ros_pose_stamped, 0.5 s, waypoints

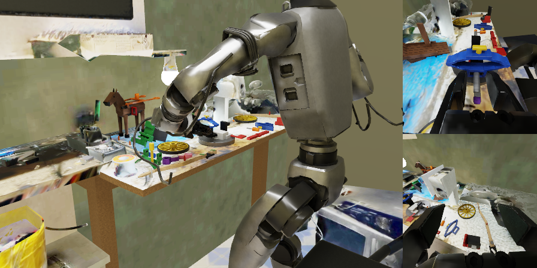R 164 -276 203, 90 36 -26, 37 -93 -3, 82. L 222 87 45, 3 -92 -38, -100 -4 2, 28. Camera -363 749 302, 64 -71 -29, -74 -67 0
right_pose: {position: {x: 0.1645, y: -0.2764, z: 0.2027}, orientation: {x: -0.780, y: -0.141, z: -0.597, w: 0.125}}
right_gripper: {position: 0.0817}
left_pose: {position: {x: 0.2217, y: 0.0866, z: 0.0450}, orientation: {x: 0.603, y: -0.572, z: 0.396, w: 0.391}}
left_gripper: {position: 0.0276}

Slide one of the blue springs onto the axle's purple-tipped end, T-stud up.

right_pose: {position: {x: 0.1645, y: -0.2762, z: 0.2030}, orientation: {x: -0.779, y: -0.141, z: -0.597, w: 0.126}}
right_gripper: {position: 0.0818}
left_pose: {position: {x: 0.2210, y: 0.0848, z: 0.0450}, orientation: {x: 0.598, y: -0.571, z: 0.399, w: 0.397}}
left_gripper: {position: 0.0426}
